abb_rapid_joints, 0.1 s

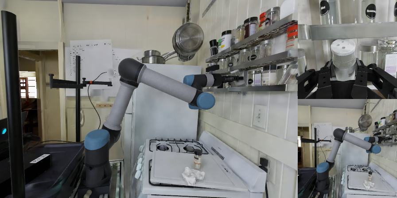R joints -197 -70 92 -207 -82 1, 757 -58 552, 98 -15 10, -15 -99 0, 40. Camera 123 -646 461, 21 98 -7, 98 -20 4
MoveAbsJ [-197.2,-70.4,91.6,-207.0,-81.6,0.6], vmax, fine, tool0;
g_MoveTo 40.0;

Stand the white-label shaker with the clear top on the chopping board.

MoveAbsJ [-197.4,-68.4,92.8,-216.0,-82.0,1.6], vmax, fine, tool0;
g_MoveTo 25.3;
